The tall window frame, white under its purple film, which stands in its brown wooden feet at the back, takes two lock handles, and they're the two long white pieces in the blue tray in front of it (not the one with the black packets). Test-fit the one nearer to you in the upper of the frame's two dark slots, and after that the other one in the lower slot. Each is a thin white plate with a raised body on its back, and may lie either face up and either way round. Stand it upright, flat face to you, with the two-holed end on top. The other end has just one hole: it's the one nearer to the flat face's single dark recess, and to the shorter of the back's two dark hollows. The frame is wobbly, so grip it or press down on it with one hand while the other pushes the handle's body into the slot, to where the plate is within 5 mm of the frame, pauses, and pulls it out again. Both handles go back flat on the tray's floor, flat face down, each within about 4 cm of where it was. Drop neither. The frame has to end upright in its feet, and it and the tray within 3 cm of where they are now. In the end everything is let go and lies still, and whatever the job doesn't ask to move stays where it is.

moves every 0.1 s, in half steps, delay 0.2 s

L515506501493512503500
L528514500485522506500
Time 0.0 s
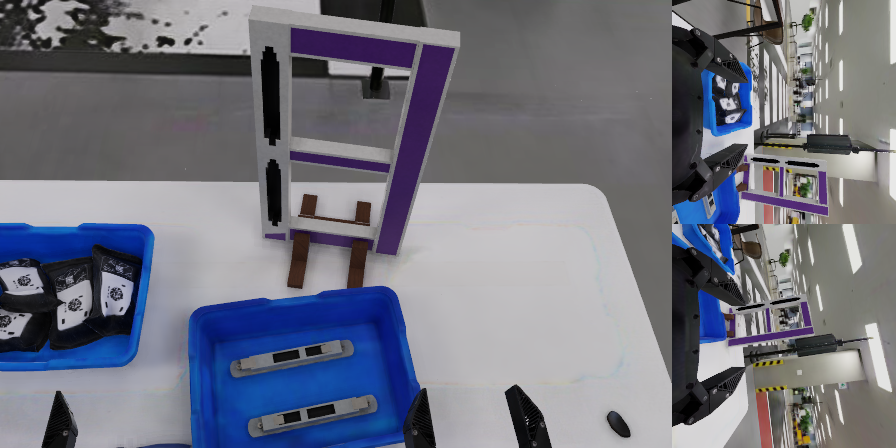C556 R548662312488497599598513512104e570648166 L425665309497509600600501503105e448650162

L540516500478532510500e388478493
L551522500473540514500e361472506
L557522498472546517500
L555520498471544513500
L552516502473542514500
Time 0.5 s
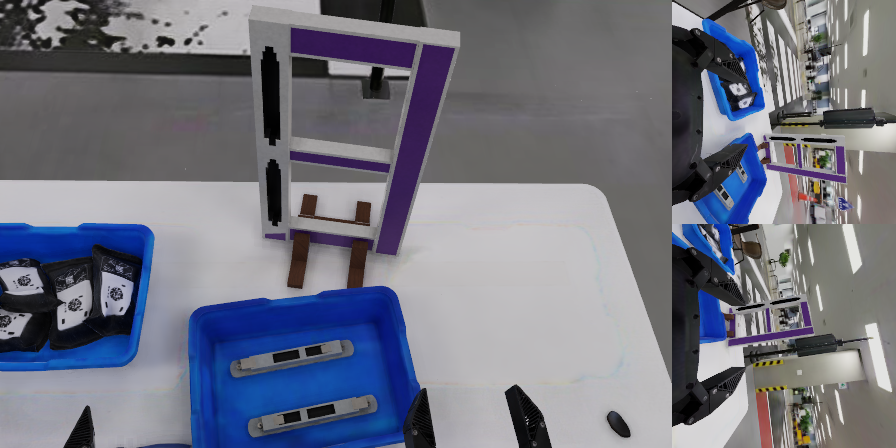C556 R548662312488497599598513512104e570648166 L437672308525531592596507471105e425646165

L553514503473544514500
L555518503473544513500
L553516505475544514500
L549518505477538513500
L543514505479534512500
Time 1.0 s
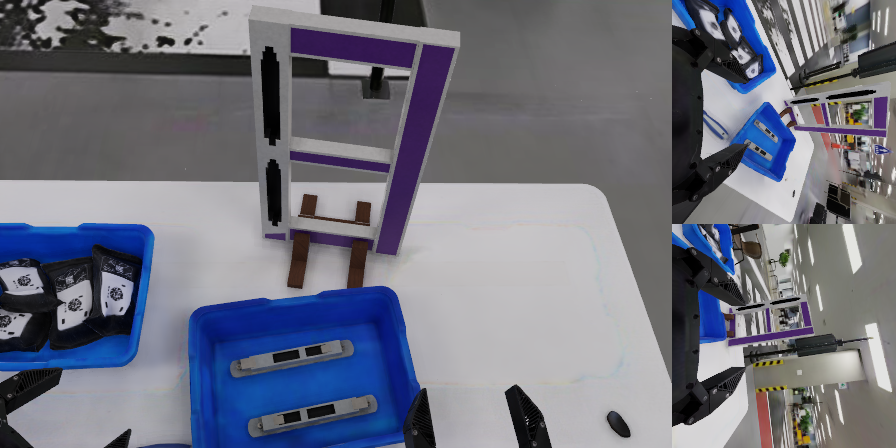C556 R548662312488497599598513512104e570648166 L451678307552557563576504435105e402643183

L531508503486524508500
L515502507493514505500
L509504501494506502500
hold
hold
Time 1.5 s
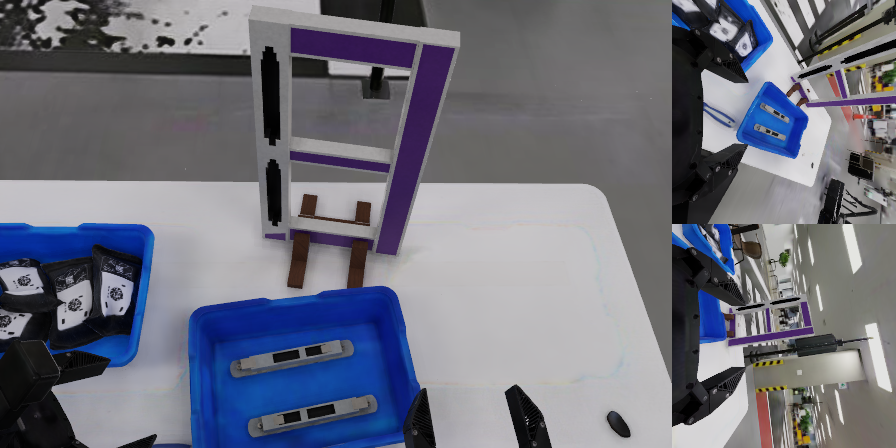C556 R548662312488497599598513512104e570648166 L458681307558567546562500422105e392640201

hold
hold
R490510502495490491460 L501484504509498490460
R480518503489480483460 L503468507519494482460
R474522506487470473460e608494531 L498460507524490474460
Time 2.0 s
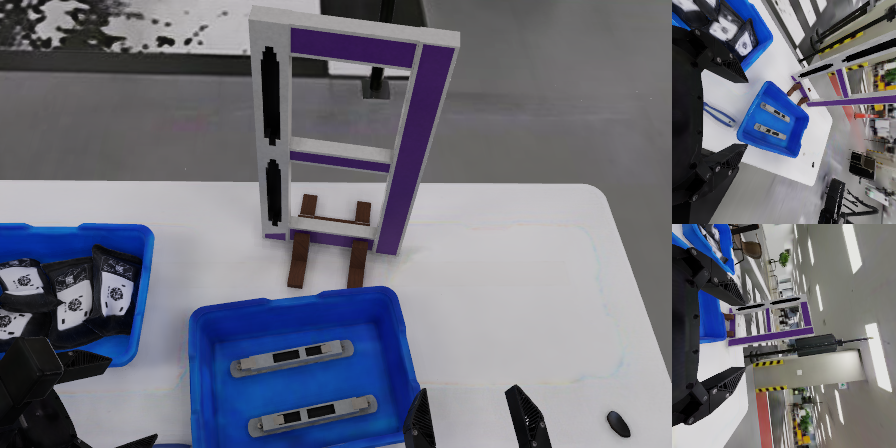C556 R547663312485499599598512515099e574648168 L458679308560564548562500422100e394641198

R468528506485464467476e625492547 L499448509531488469467
R464530507483460466492 L497448508532486466483
R464528507483462468500 L498448507532486466491
R465524509485462465500 L497450510532486466500
R465526509483462466500 L499448509532488466500
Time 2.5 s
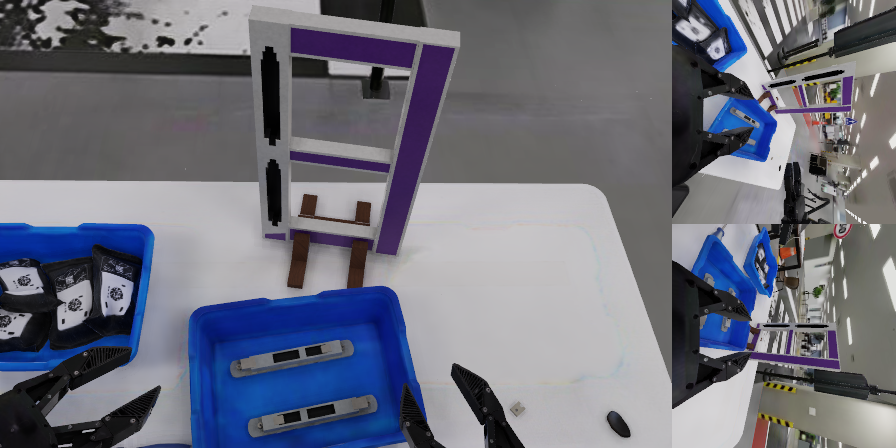C556 R538672313458523588589490545059e595647179 L459664311568529568570504428051e406647184

R464522512485462467500 L501448508530488467500
R461526511485460467500 L502446510531488464500
R461526511483460468500 L504450509530490467500
R463528510483462466500 L502458510526490473500
R463528510485460465500 L501470508516494481500e513510512
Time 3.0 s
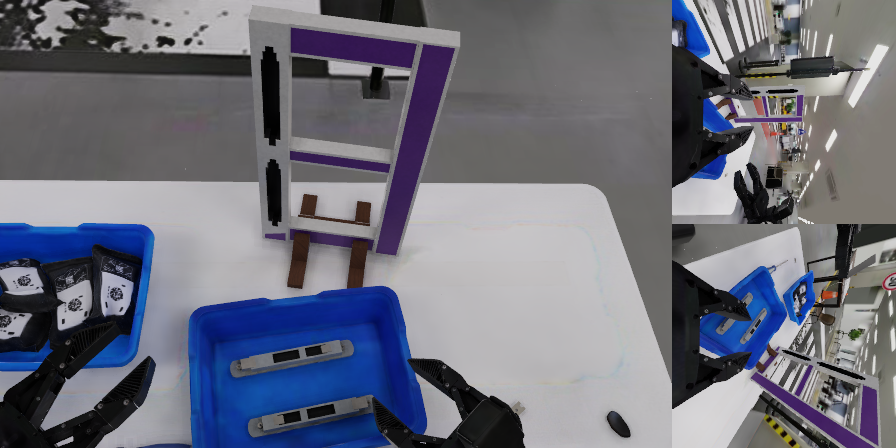C556 R530681314443550565565478573059e609647201 L460650313564491577577502436051e421654178

R462528512485460467500 L502482506510496488500e490500508
R464530514483462468500 L503494501505500496500
R464530512483460466500
R466532513485460465500
R464534514485462465500 Le479492502
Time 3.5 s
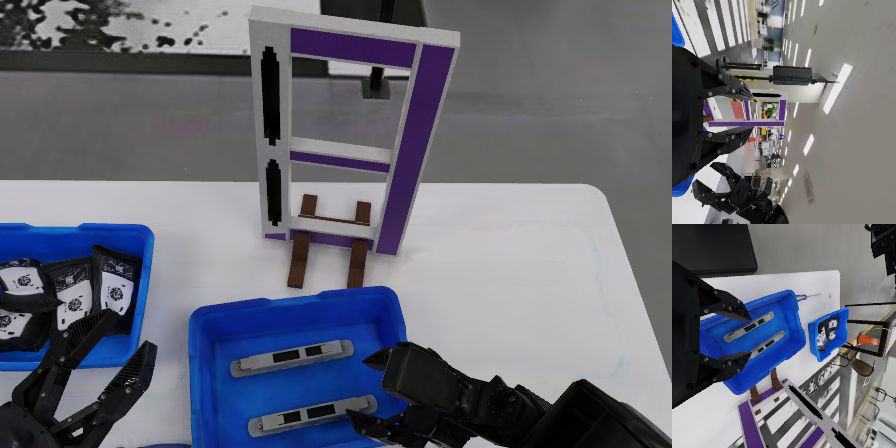C556 R519691315445578529523480595059e610642239 L460645314558474577580499439051e426657180

R465548509483462466500 Le477492500
R466556511483462468500
R474564510486468469500
R480568510487472473500
R489554504491482482500
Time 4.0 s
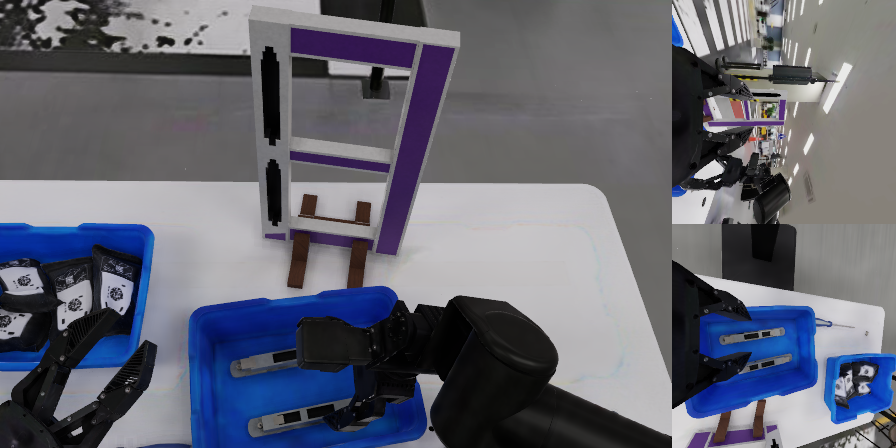C556 R510704316465594500486494599059e597635265 L460644314559474577579500439051e423656181

R497536508496490489500
R499516503498494494500 Le485494501
R498504501 Le487494501
hold
hold
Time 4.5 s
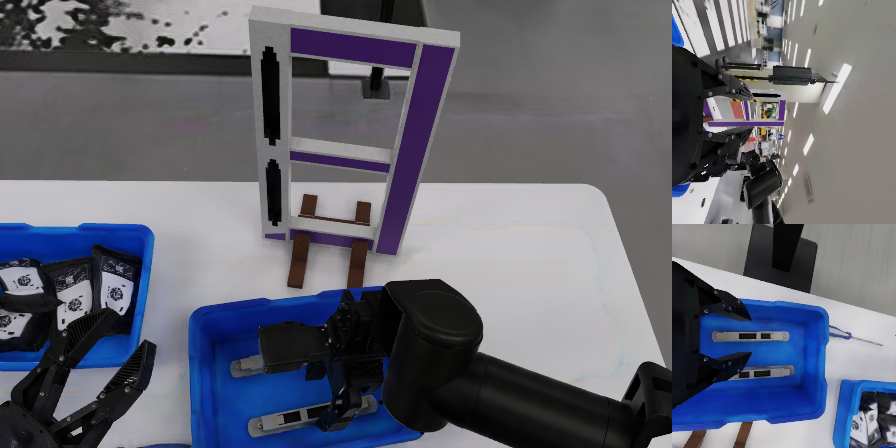C556 R508712317474596493476501597059e588633272 L460644314559474577579500439051e422655181

hold
hold
R496516500500500500474
R492532497502502499474
R493540492500502500481
R492536490498500501494
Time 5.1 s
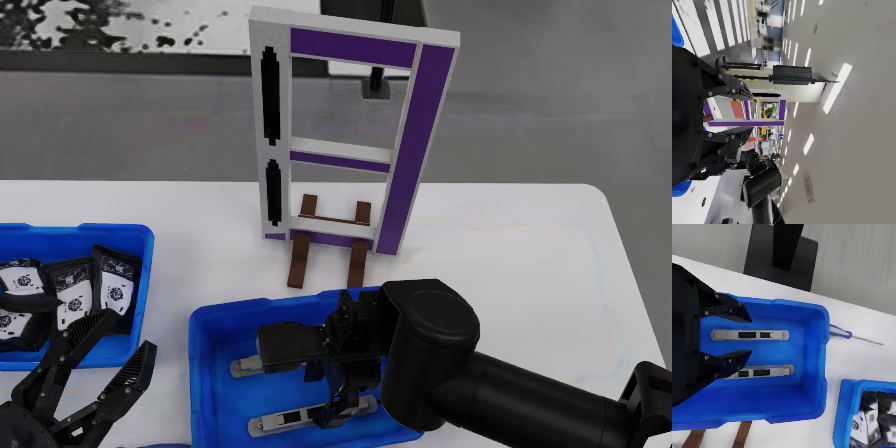C556 R508715317474596494476500597039e587634272 L460644314559474577579499439051e422655181

R496528495
R494522496
R497520497
R497518497
R497516497
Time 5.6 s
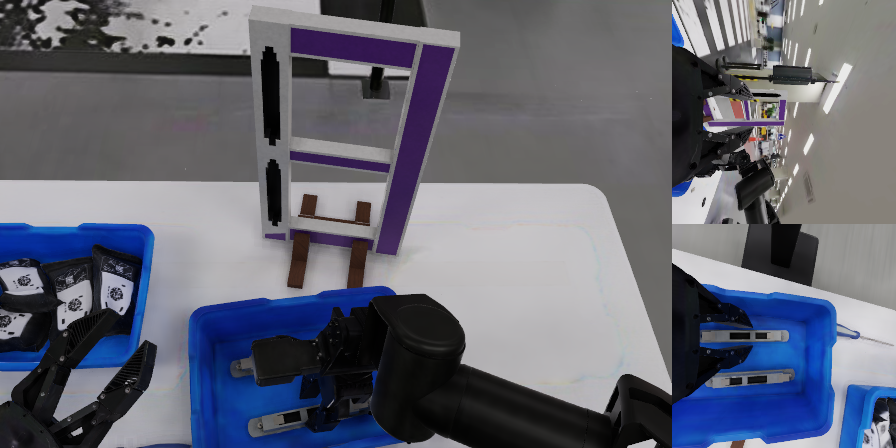C556 R506721316474596493476500597034e584637271 L460644314559474577579499439051e422655181

R495516498
R495516498
R499512498
R499506498500500500466
R500502500502500499466
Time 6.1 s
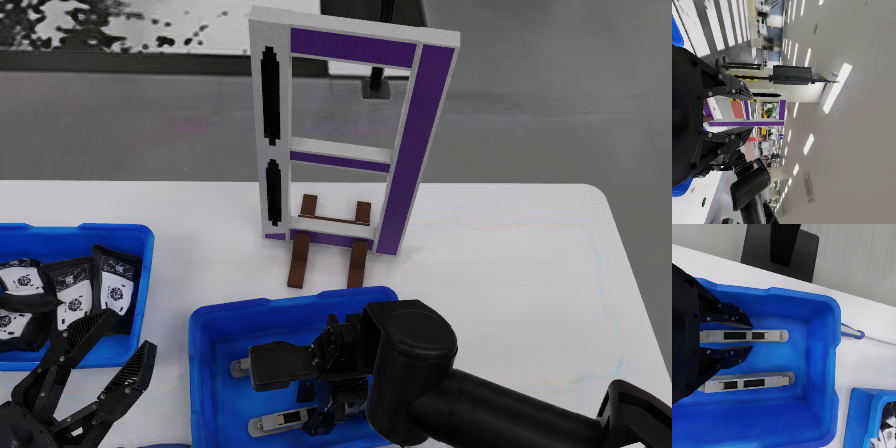C556 R505725316474596493476500597034e583638270 L460644314559474577579499439051e422655181

R499502498500500500477
R499502498500500500481
R499502498500500500481
R499502498500500500481
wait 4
R499482498 L505502496511498511500
R499462498 L510504494520496520500
R500426504498500501490 L516506492530496527500
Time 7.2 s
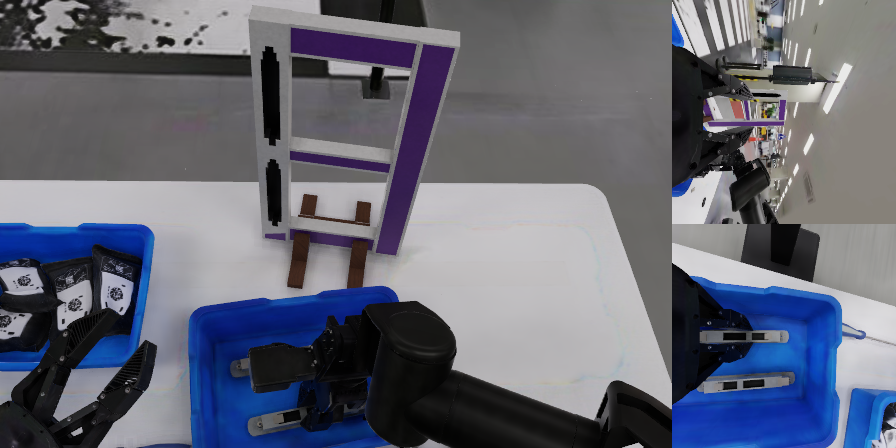C556 R505724315474596493476501597020e583637271 L460645314559474576580504440051e423656182

R499400509497502503490 L520508490536496533500
R492392514491508510490 L521510492538494537500
R490398512484512515490 L519510493538494537500e498510533
R487406516474518521490 L516508492538494537500e491508533
R484414515465524526490 L520512490538494539500
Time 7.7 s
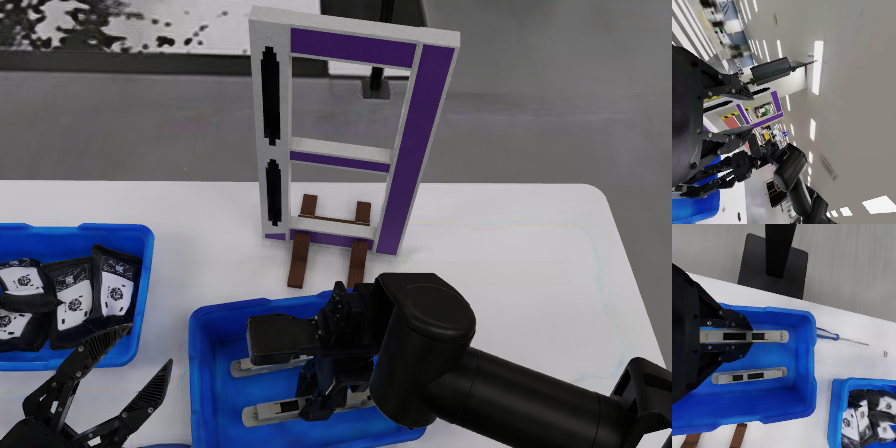C556 R504703314469594485480509598020e586633273 L465646311564469570575546452051e427659187

R483420517462528529490 L516508492538492537500
R482422513460528530490 L515506494537490535500
R482424513460526530490 L513506495538488537500e512508515
R480424514460526530490 L513506495538486537500e510504509
R482424513458528531490 L515508490537488540500
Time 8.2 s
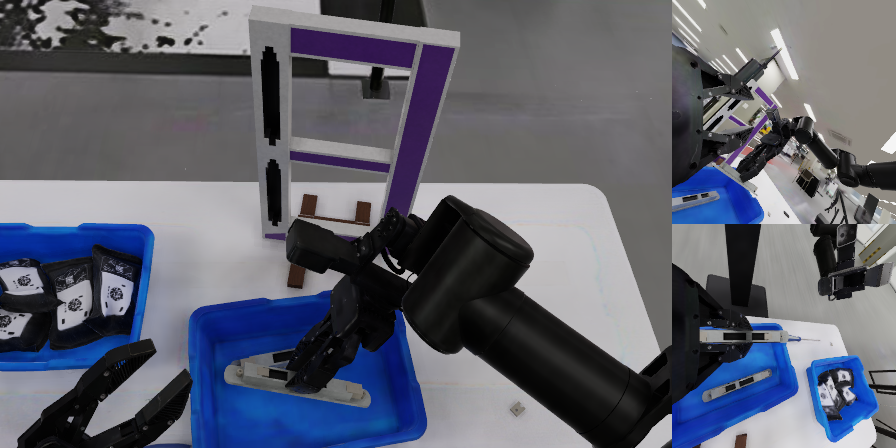C556 R499683316442573464495541591020e584631274 L471650307570470564554581479051e431662193

R482424513458528531490 L515504490537486540500
R483424513458526529490 L512502493537486540500
R481422512458526531490 L512502493537490540500e506498489
R482422513458526531490 L512502493537498541500e467492491
R483424513458526531490 L520510486536508544500
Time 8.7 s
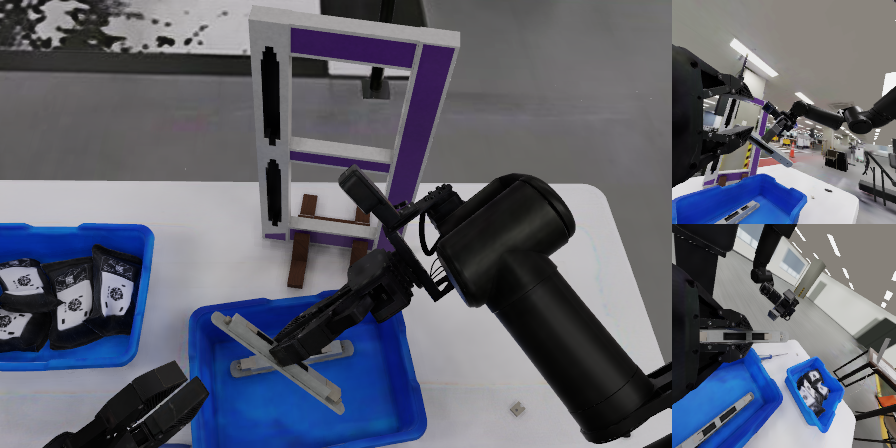C556 R494665317417538459500573569020e581634274 L476652305574474563522597514051e436664194

R485430512463524527490 L526504494531508535500
R488438509467522525490e492520486 L529498502527506531500e453488505
R492454507479516519490e500512489 L531496509520504520500e452486503
R499472509487510511490 L535502508511506513500
R500482504494504507490 L529498508504502505500
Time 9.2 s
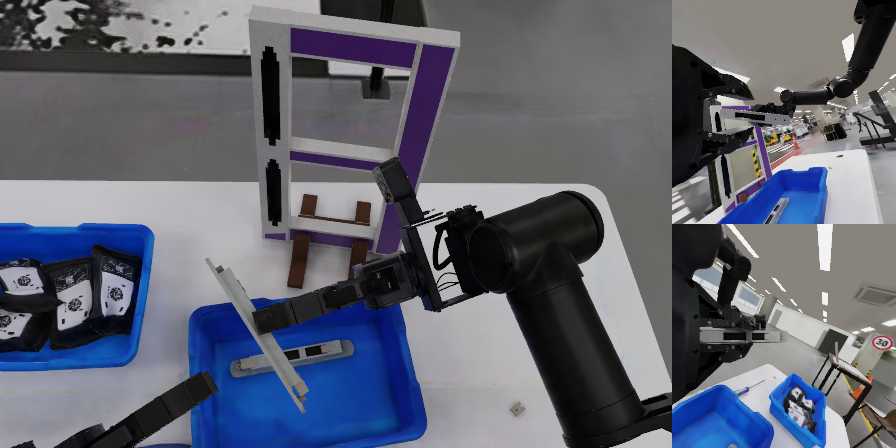C556 R490650319405508469493590543020e577638272 L482654304583484553494592538051e428662195

R501492504 L517492511
R501494504 L508494505e485496501
R501494502e512492504 L501494504e481494501
R501492502e512492504
R506498504
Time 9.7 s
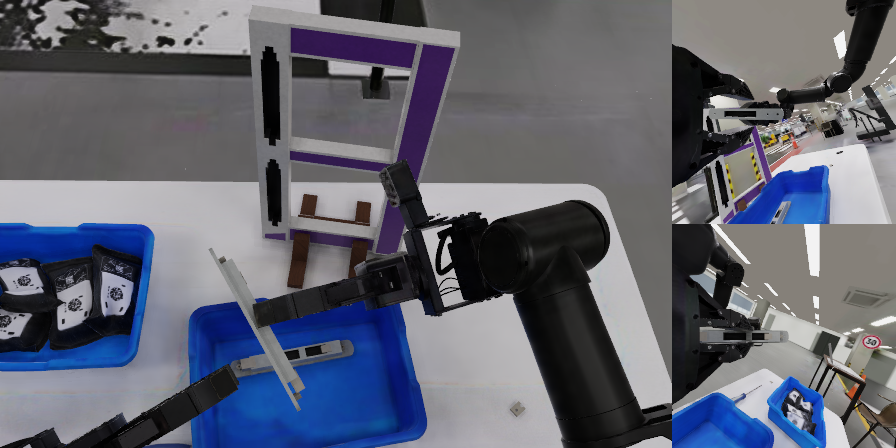C556 R489648319404503471491591541020e577639271 L486653305584484552492591540051e426662196

R501496502
R498496501
R500496500
hold
hold
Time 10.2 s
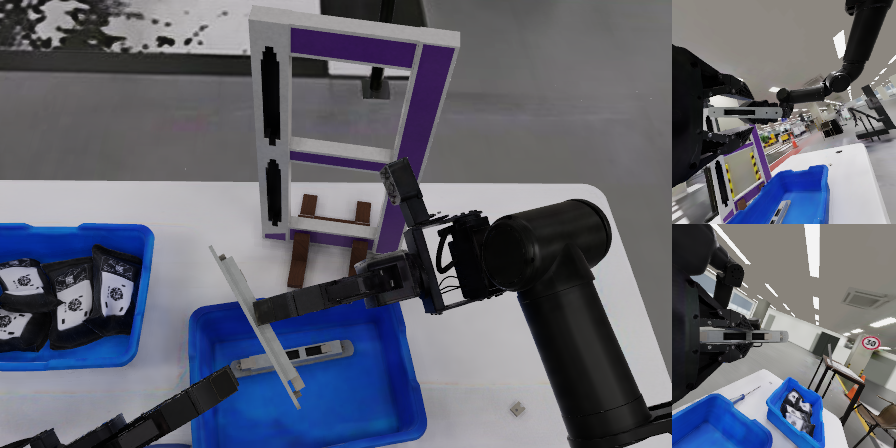C556 R490647319404504471491591541020e578639271 L486653305584484552492591540051e425661195

hold
hold
L513494512500500500489
L523490521501500502489
L525486520502500499492
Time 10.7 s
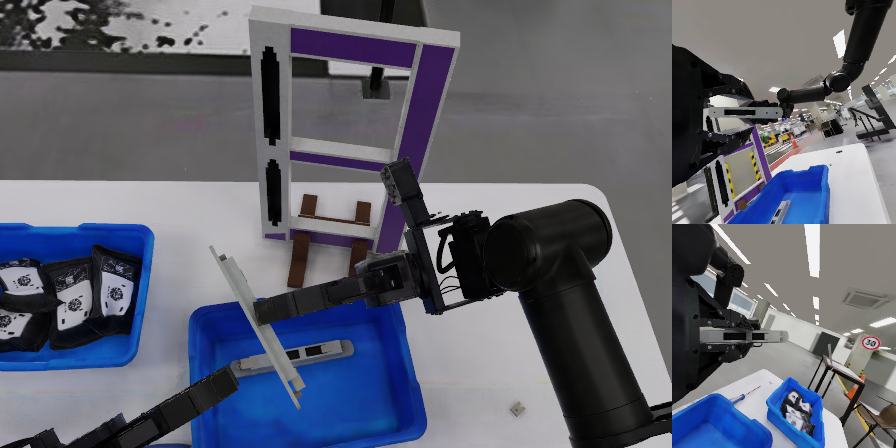C556 R490648319404504471491591541020e578639271 L486653305584485552492591540049e425661196

L517490517e489498511
L514494514e482494509
L514498508
L515498507
L512496510
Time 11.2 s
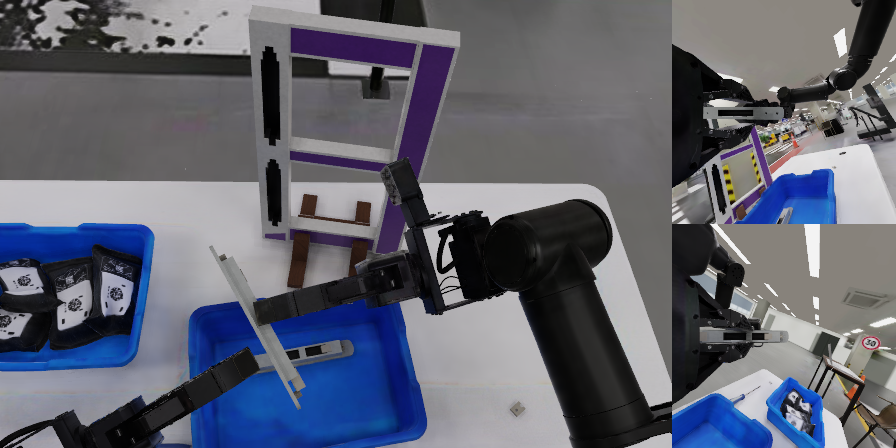C556 R490648319404504471491591541020e578639271 L491651309584485552491591540040e424662199

L510496509e490496506
L509496507e486496503
L510500505
L506500504500500500460
L501498504500500500460
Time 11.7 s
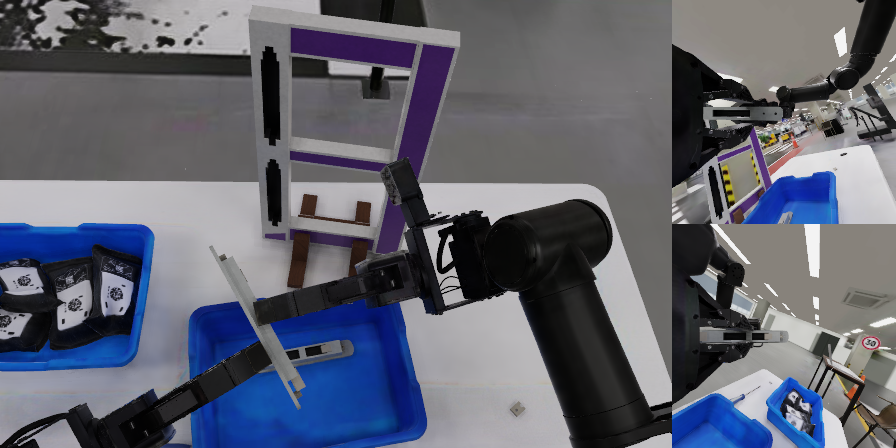C556 R490648319404504471491591541020e578639271 L494651311584485552492591540040e423661201

L501500502500500500471
L501500502500500500474
L501500502500500500474
L501500502500500500474
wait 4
R498500501500500500523
R498500501500500500523
R500500500500500500520
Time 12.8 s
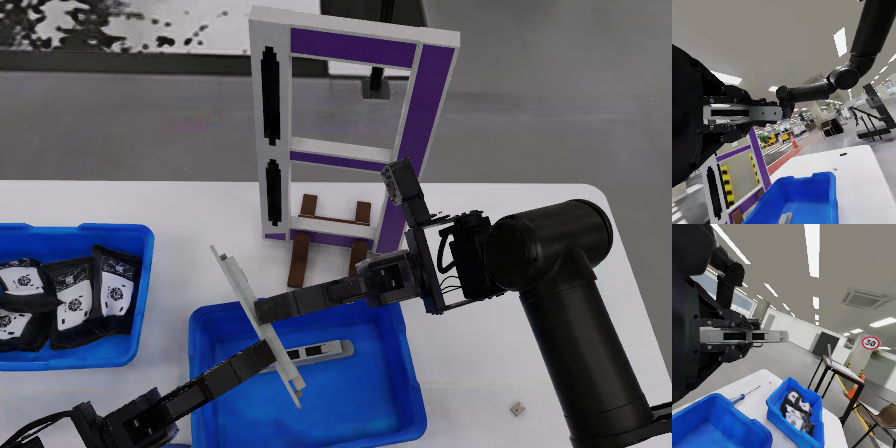C556 R490648319404504471491591541021e578639271 L494651312584485552491591540027e423662202

R500500500500500500508
hold
hold
hold
hold
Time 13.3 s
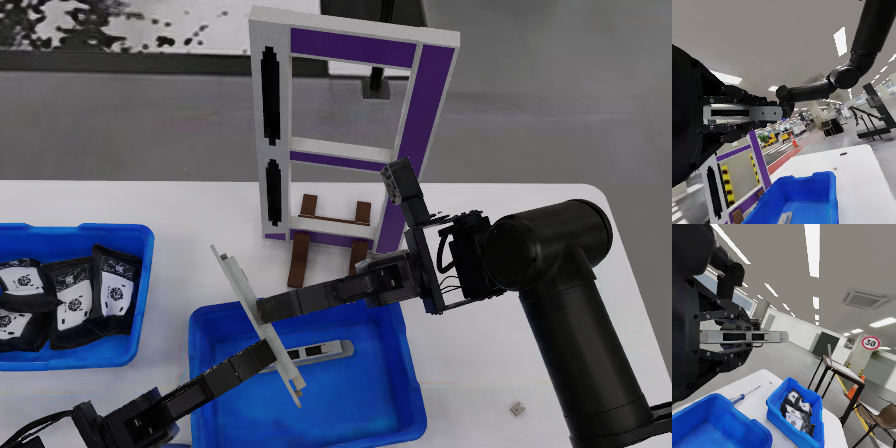C556 R490647319404504471491591541041e580638271 L494651312584485552491591540027e424662202

R519498506
R538498511
R564490527509506495500 L497494514491496488490
R577482533516510492500 L496490529484492476490
R584464541525516493500e576472486 L495488549476490464490e519508516
R585456543531522490500e579472478 L495486560471490458490e519508521
R589450543536526486500 L497488559468490456490
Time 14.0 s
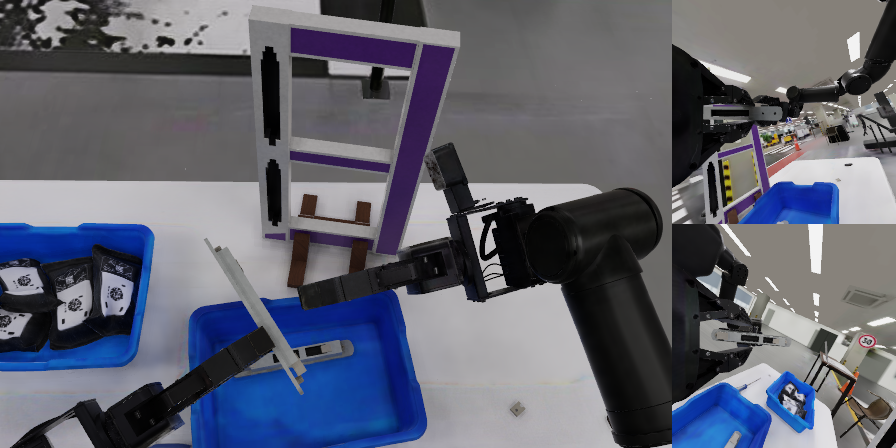C556 R505643325403510478497586550041e590634270 L493648318578477558505595530027e428663203

R587444544539526485500 L497486559468488456490
R587442544541526484460 L497484559468488456490e528508513
R587440544542526486460 L498484561468488455490e519504512
R589442543540526487469e563474459 L502488557468490456490
R589444543539528485489e563472457 L502486555470490456490
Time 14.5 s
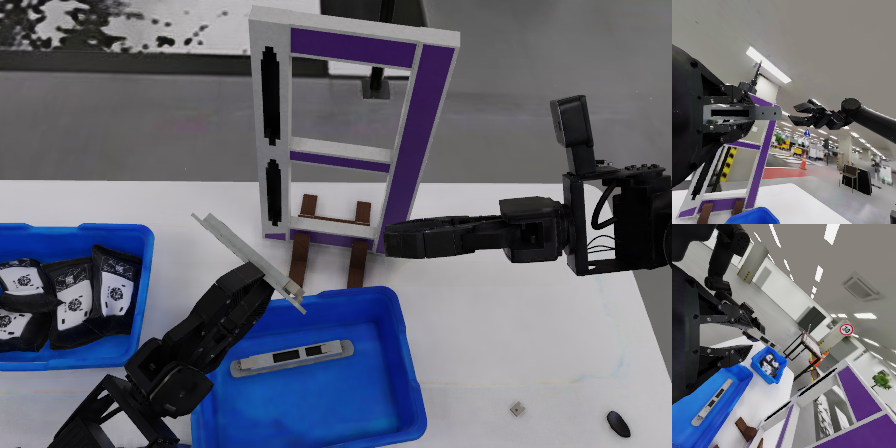C556 R527630337404526507523563574011e606629262 L490644334559469575542590505027e437666207

R589446543539528485500 L498482556470490456490e540506515
R587442542539526485500 L499482558470490456490e532502518
R589444543539526485500 L504478556471490458490
R588444541539526485500 L504476556472490455490
R576450542535526485500 L500474556471488453490e510498537
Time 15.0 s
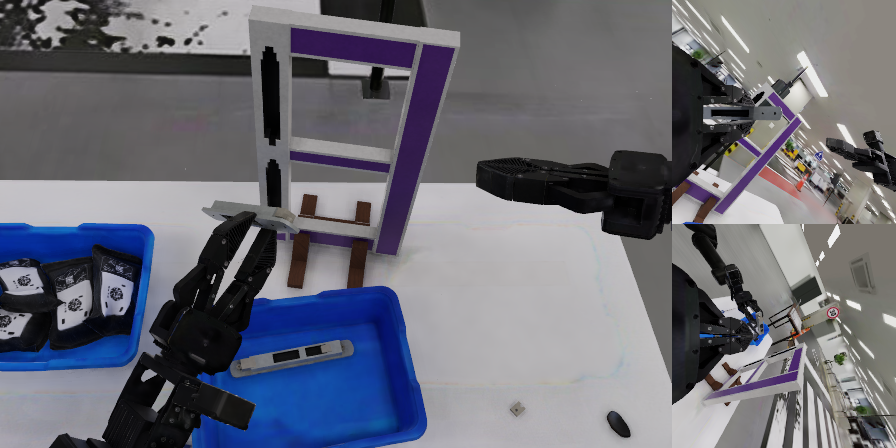C556 R550615349414529541549529582000e617624253 L489642350537473589575565488027e446667211

R561452543533524485500 L501476558470490456490e493496550
R524460546523522487500 L508472555474492459490
R495468549515520490500 L502472557474490459490
R448474550505514492500 L505472562476490460490e493484584
R421484551497512493500 L505470569478492465490e487476595
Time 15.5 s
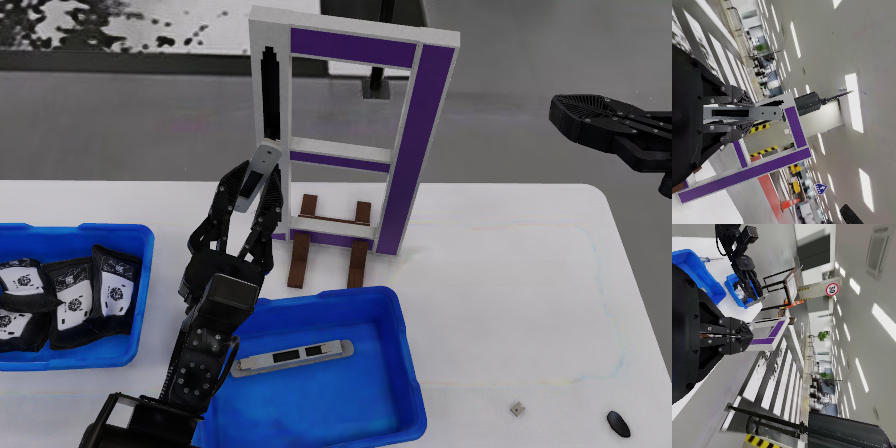C556 R562605361428527564567503574000e619623250 L487639364519488597595528485027e451666221

R404480552495510493500 L505476569484496476490
R403482554495512493500 L504478567491496482490
R401482555493512494500 L503490552494496490490e486474559
R400484553493512494500 L503490537e476478543
R406486555493510494500 L503494518
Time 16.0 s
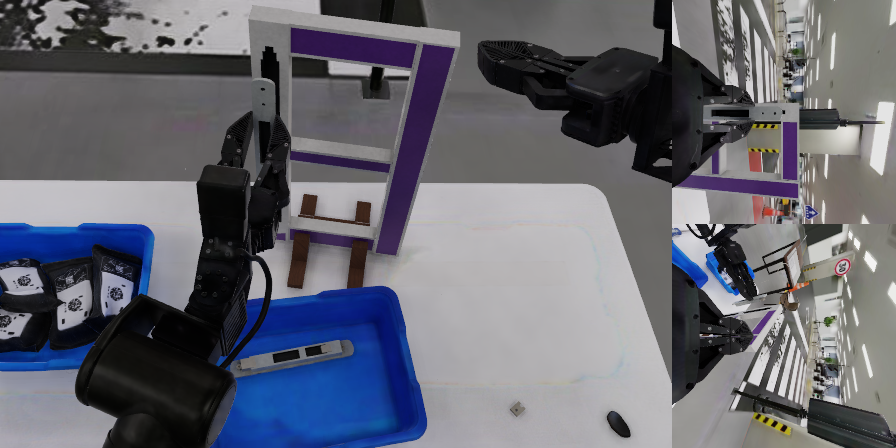C556 R540602377441535573578500563000e602620270 L488635381510501599599499490027e450660241

R408494556493510494500e421456556 L500496506
R424506553494508496500e440462538 Le469494510
R434514545497506497500 Le460490513
R463518533 L498494501
R477518519
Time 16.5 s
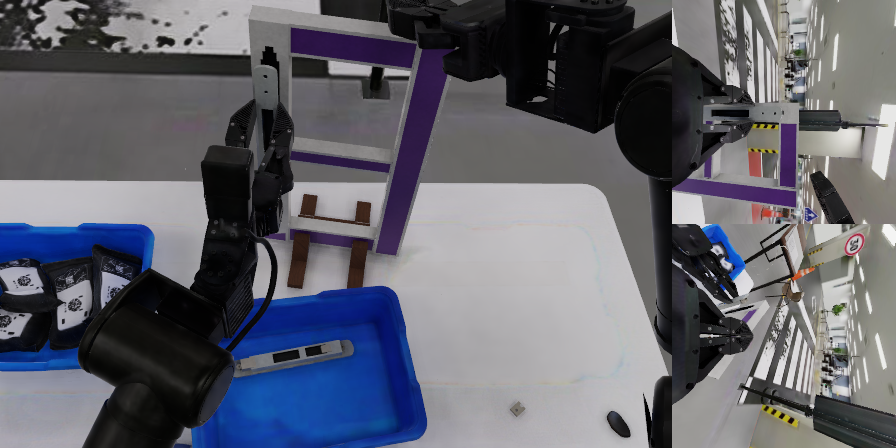C556 R520602391450541576583499555000e584614283 L488635384510501599599499490027e446657246

R498512511e507490502 Le473492508
R496506501e509490501 Le471492509
R505500502
R503500501
hold
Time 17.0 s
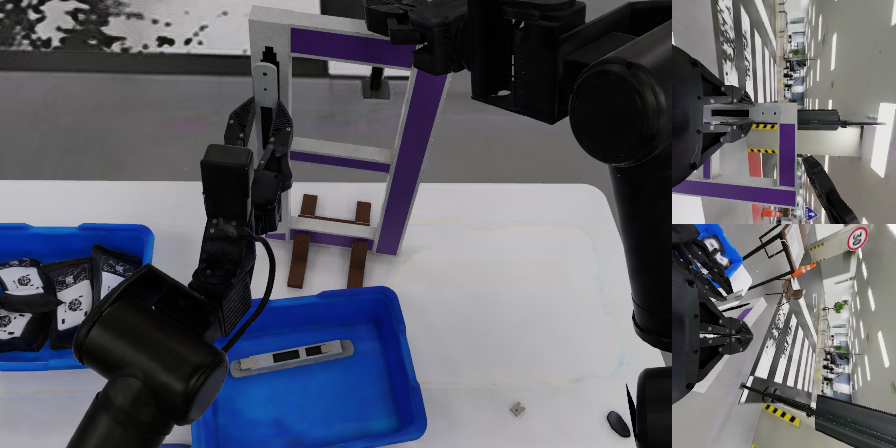C556 R517604393450541576583499555000e581612285 L488634384511500599599500489027e442656247

hold
hold
hold
hold
hold
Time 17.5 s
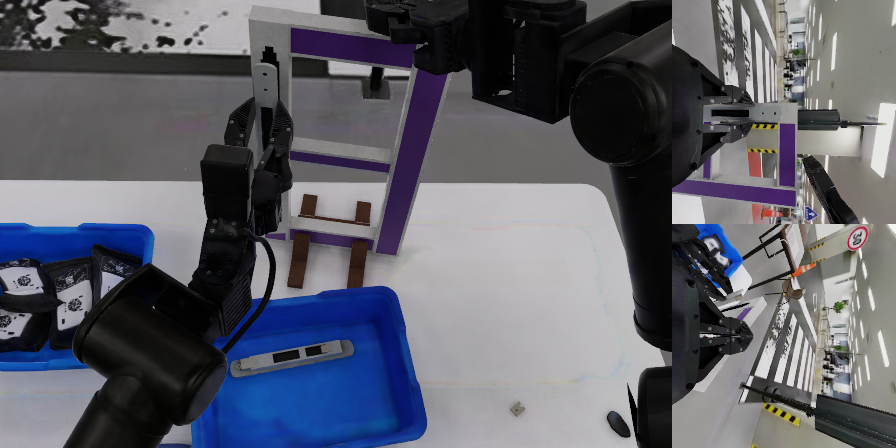C556 R517604393450541576583499555000e582612285 L488634384511500599599500489027e442656248

R500504500 L499504509496502501490
R500508500 L498508518492502501490
R500508500 L495504515
R498508501 L500498511e472482521
R498512501e510496498 L504500509e466480524
R498516501e512498498 L502498510
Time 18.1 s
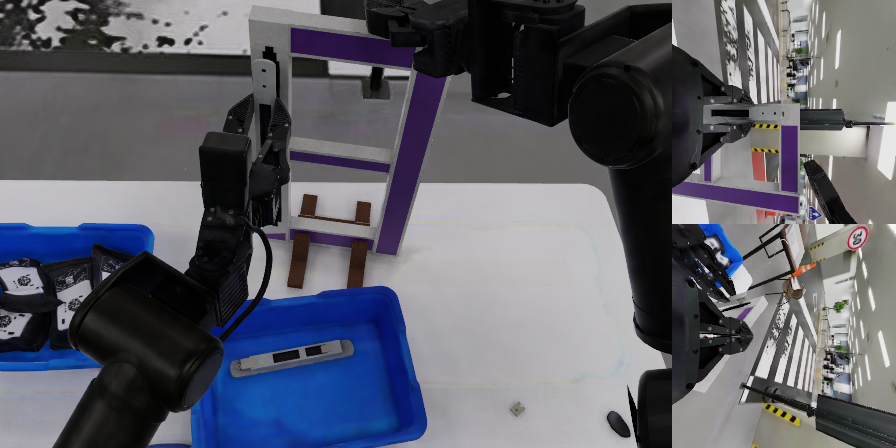C556 R517605393450541576583500555000e582613284 L488636386511504599599498489027e441654250

R503518503 L505498507
R500510500
R500514500 Le478488510
R500520500 Le475486512
R499520498
